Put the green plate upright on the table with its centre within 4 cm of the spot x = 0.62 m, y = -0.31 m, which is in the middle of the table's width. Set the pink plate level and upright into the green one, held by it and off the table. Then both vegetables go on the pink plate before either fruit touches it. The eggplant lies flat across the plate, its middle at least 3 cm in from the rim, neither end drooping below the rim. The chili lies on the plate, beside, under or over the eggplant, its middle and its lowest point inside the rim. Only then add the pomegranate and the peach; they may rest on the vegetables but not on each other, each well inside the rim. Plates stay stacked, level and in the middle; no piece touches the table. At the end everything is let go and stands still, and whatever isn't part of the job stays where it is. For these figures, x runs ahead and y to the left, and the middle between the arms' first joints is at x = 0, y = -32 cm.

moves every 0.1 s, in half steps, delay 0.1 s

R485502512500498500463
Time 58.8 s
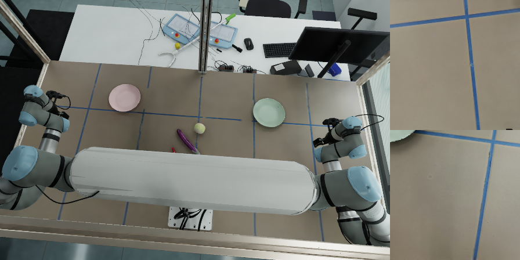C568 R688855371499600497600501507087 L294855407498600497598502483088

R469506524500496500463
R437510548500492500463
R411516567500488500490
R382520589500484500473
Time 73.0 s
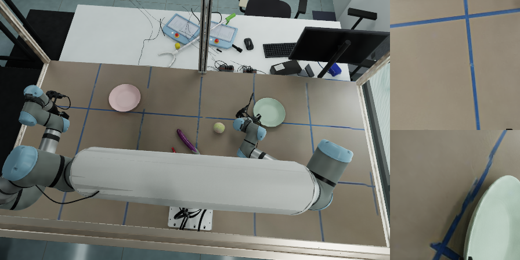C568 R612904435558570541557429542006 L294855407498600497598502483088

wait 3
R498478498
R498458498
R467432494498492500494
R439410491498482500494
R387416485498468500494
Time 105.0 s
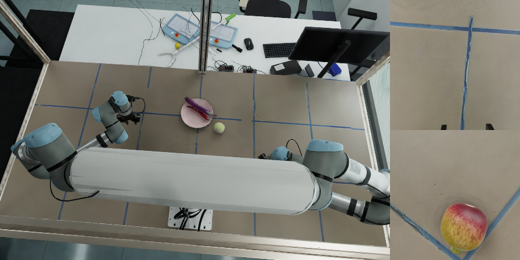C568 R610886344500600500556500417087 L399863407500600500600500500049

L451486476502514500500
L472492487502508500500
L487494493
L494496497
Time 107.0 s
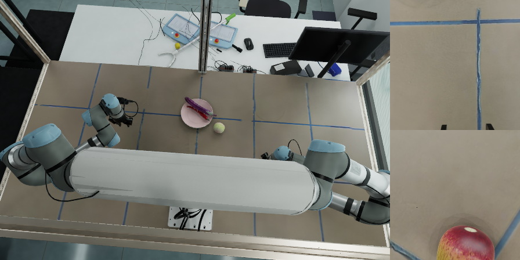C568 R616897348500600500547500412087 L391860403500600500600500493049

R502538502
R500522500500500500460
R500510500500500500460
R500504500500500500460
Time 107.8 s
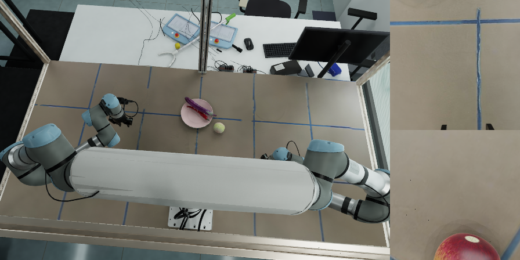C568 R616903348500600500547500412075 L391861402500600500600500493049

R500478500500500500460
R500456500
R474430519500502500490
R452410538
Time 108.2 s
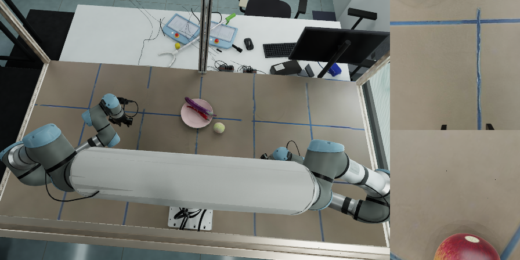C568 R616901348500600500547500412075 L391861402500600500600500493049

R410418571500508500490
R373432598500510500490
R347448617500512500490
R332458629500514500490
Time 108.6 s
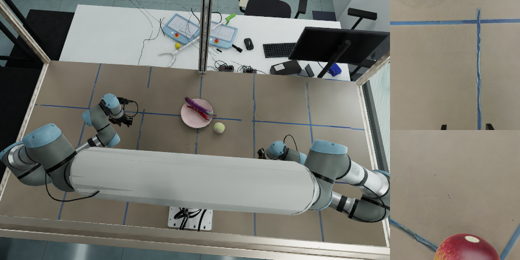C568 R607892355500600500545500411075 L391861402500600500600500493049

R325462634500514500490
R321466636500514500490
R319468639500514500490
R319468639500516500490
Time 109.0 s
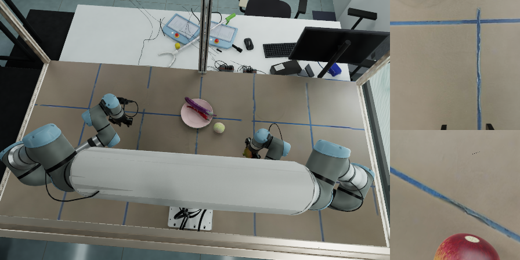C568 R586888371500600500540500408075 L391861402500600500600500493049

R319470639500516500490
R317470641500516500490
R317470641500516500490
R317470641500514500490
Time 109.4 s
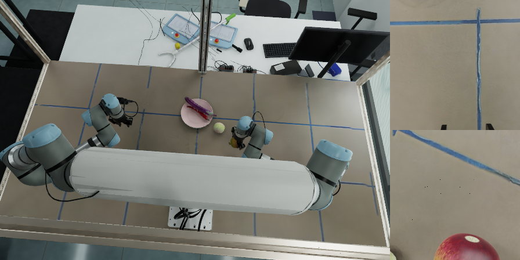C568 R564885388500600500534500406075 L391861402500600500600500493049

R317468641500514500490
R319468639500514500490
R319468639500514500490
R319468639500516500490
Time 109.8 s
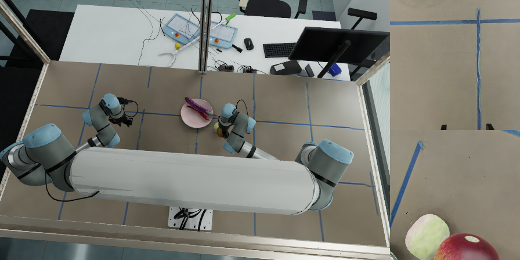C568 R542882404500600500528500404075 L391861402500600500600500493049

R321482638500516500490
R321496638500516500490
R353538614500512500490
R382574591500510500490
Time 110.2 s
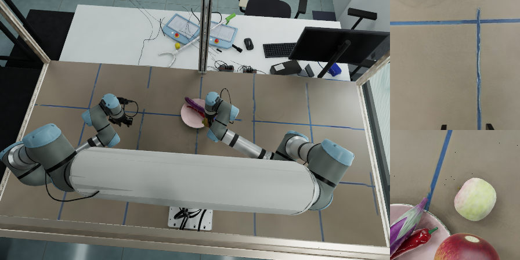C568 R520880421500600500522500402075 L391861402500600500600500493049

R423588560
R454594534
R474586517
R487576508
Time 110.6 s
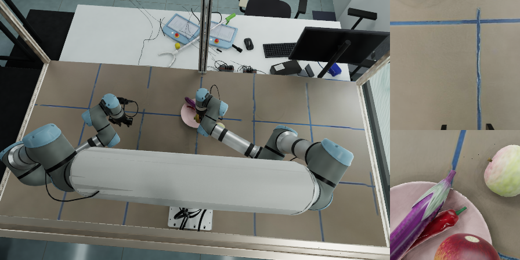C568 R509889430500600500519500402075 L391861402500600500600500493049

R494554503
R496536500
R498520500
R498510500
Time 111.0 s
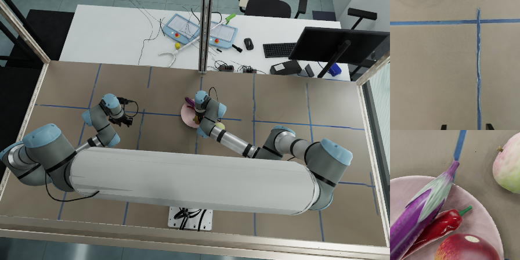C568 R508897430500600500519500402075 L391861402500600500600500493049

R500504500
hold
hold
hold
R500498500500500500514
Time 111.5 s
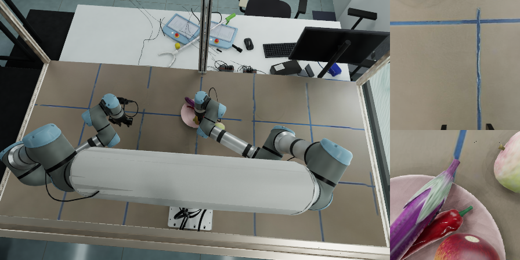C568 R508898430500600500519500402075 L391861402500600500600500493049

R500498500500500500512
R500474498500500500512
R502452498500500500512
R540430483500518500512
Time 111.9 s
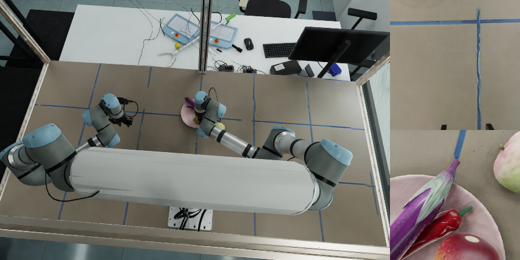C568 R508897430500600500519500402081 L391861402500600500600500493049

R583418468500538500500
R629434450500560500500
R662454436500576500500
R656472439500574500500
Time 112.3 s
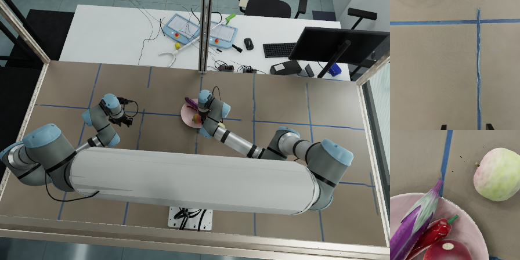C568 R515889427500600500506500400087 L391861402500600500600500493049

R640484445500566500500
R600490462500546500500
R564494476500530500500
R537496488500516500500
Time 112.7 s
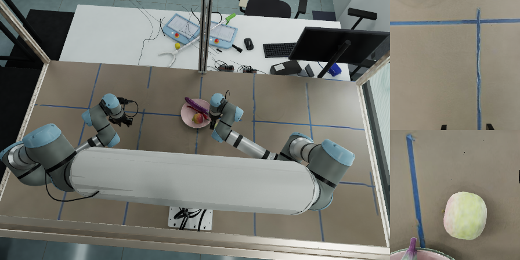C568 R531886420500600500479500402087 L391861402500600500600500493049

R519498494500508500500
R512500499
R508500501
R506500501
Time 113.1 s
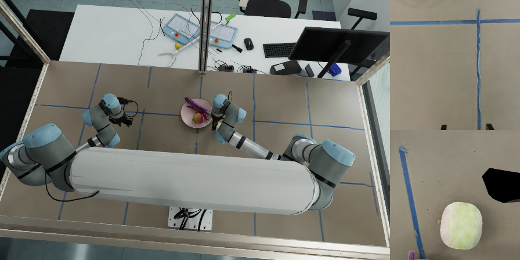C568 R534886419500600500474500403087 L391861402500600500600500493049

hold
hold
hold
hold
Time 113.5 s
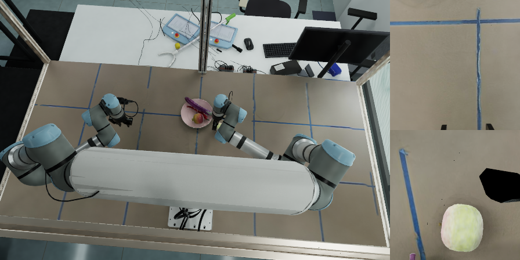C568 R535886419500600500474500403087 L391861402500600500600500493049

hold
R510512497500502500500
R524522495500506500500
R539544493500508500500
R551562490500512500500
R543574491500510500500
R531580492500506500500
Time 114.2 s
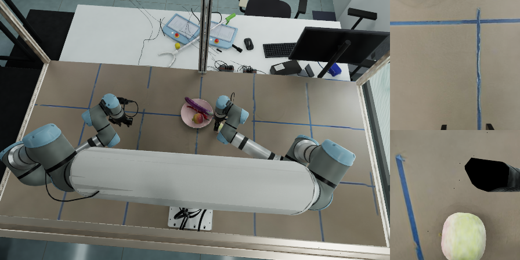C568 R539890419500600500471500404087 L391861402500600500600500493049

R519578494
R509574495
R503556496
R502542496
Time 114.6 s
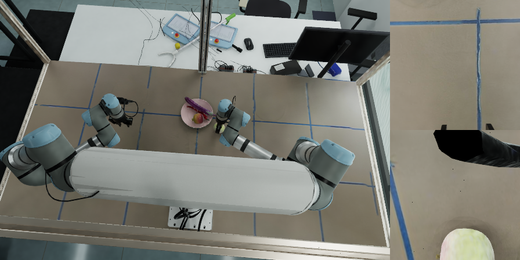C568 R542899418500600500469500405087 L391861402500600500600500493049

R500524496498500500460
R500512498498500500460
R500506498500500500460
R498504498
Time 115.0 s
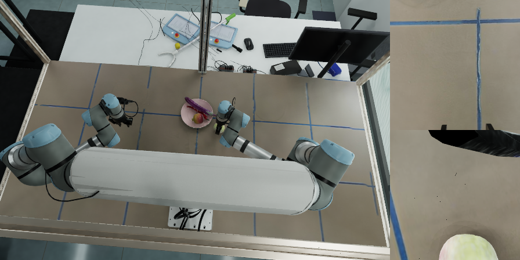C568 R543902418500600500469500405081 L391861402500600500600500493049

R498502498500500500460
R498502498500500500460
R498502498500500498460
R498502498500500498460
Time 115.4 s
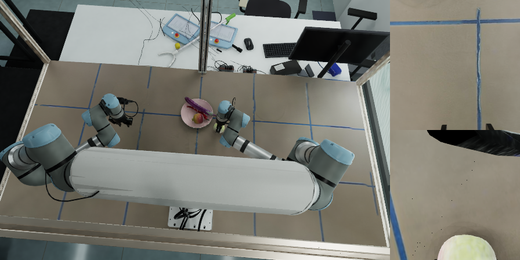C568 R542902418500600500469500405063 L391861402500600500600500493049

R500502498500500498460
hold
hold
hold
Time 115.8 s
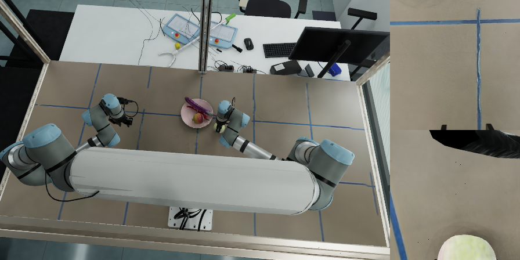C568 R542902418500600500469500405062 L391861402500600500600500493049

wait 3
R500478498
R500456498
R496408500
R493364505
R455346528500484502490
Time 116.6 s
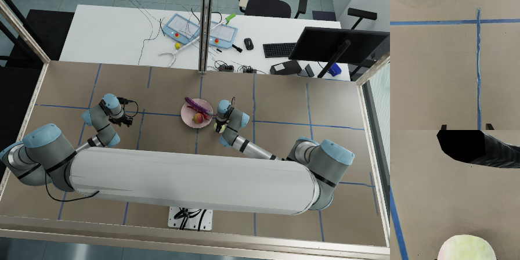C568 R542898417501600500469500405062 L391861402500600500600500493049

R417340546500466502490
R370376572500446502490
R336412590500430502490
R313448603500422502490
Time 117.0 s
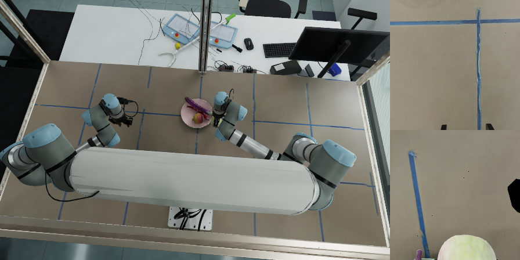C568 R534881422501600500481500402062 L391861402500600500600500493049

R300470611500416502490
R294490613500410502490
R292506614500406502490
R322548594500422502490
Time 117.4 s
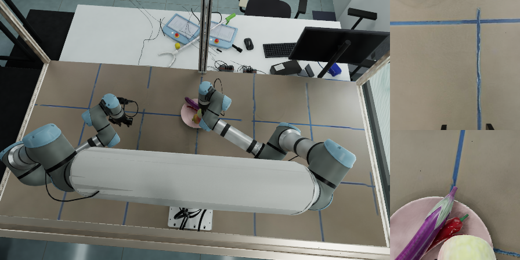C568 R511877435501600500515499401062 L391861402500600500600500493049

R354584576500442502490
R401598550500464502490
R439600529500480502490
R466590516500490500490
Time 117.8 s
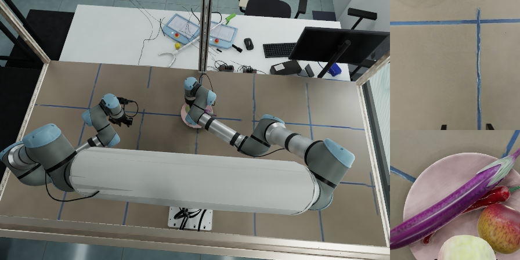C568 R493886445500600499540499409062 L391861402500600500600500493049

R483578508
R491554505
R494534503
R496518502
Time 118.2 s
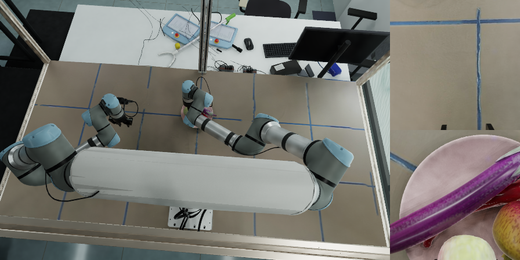C568 R490896446501600499543499410062 L391861402500600500600500493049

R496506502
R496502502
R496498500
R496498500
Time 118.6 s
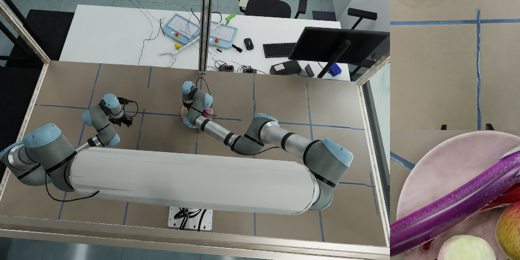C568 R490898446501600499543499410062 L391861402500600500600500493049

hold
hold
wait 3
R500496500500500500514
R502496500500500500512
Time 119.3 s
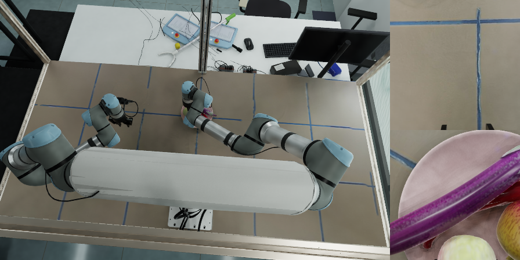C568 R489897446500600500543499410062 L391861402500600500600500493049

R502478500500500500512
R504458500500500500512
R533430488500500500512
R562406478
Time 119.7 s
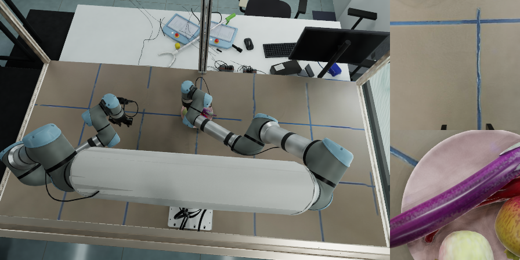C568 R488894446500600500544500410075 L391861402500600500600500493049

R608404457
R645408436
R676416421
R693424410
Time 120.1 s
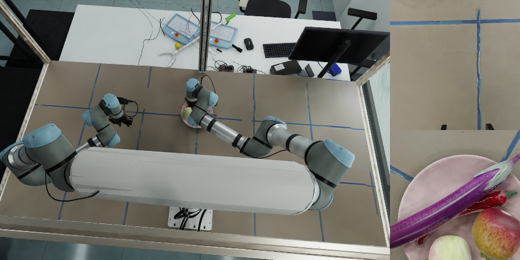C568 R498883441500600500544500410074 L391861402500600500600500493049

R702426407
R706428405
R696432408
R687436413
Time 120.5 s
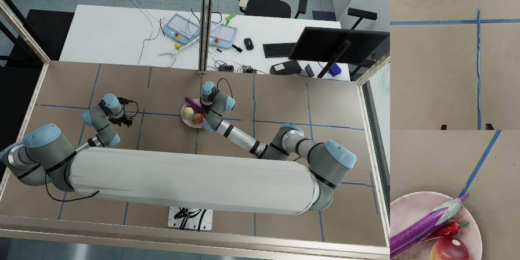C568 R521874430500600500544500410074 L391861402500600500600500493049

R656448427
R628458440
R588472461
R558484477
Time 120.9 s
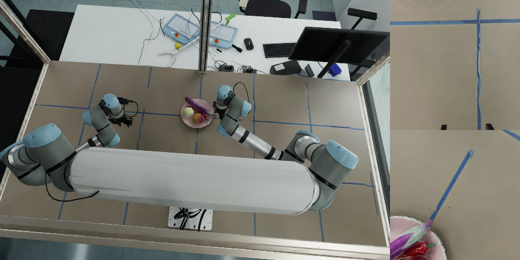C568 R540867421500600500544500410074 L391861402500600500600500493049

R533492488
R520498496
R512500499
R508500501
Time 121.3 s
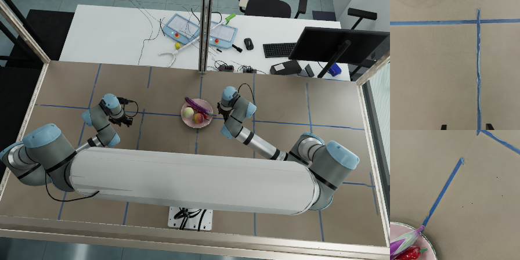C568 R544866419500600500544500410074 L391861402500600500600500493049

R506500501
R504500502
hold
hold
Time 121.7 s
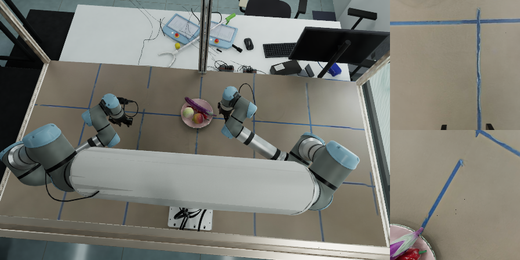C568 R545866419500600500544500410074 L391861402500600500600500493049

hold
hold
hold
hold
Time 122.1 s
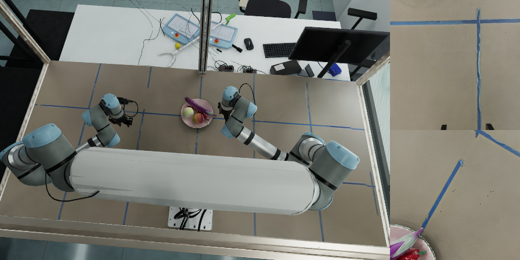C568 R546866419500600500543500410074 L391861402500600500600500493049

hold
hold
hold
hold
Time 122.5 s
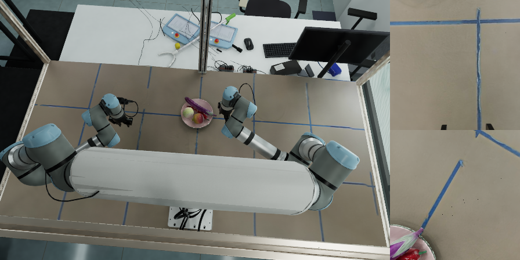C568 R546866419500600500543500410074 L391861402500600500600500493049

hold
hold
hold
hold
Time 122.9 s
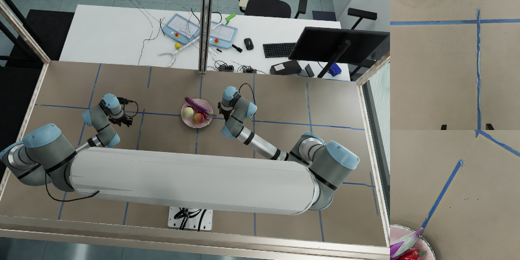C568 R546866419500600500543500410074 L391861402500600500600500493049

done
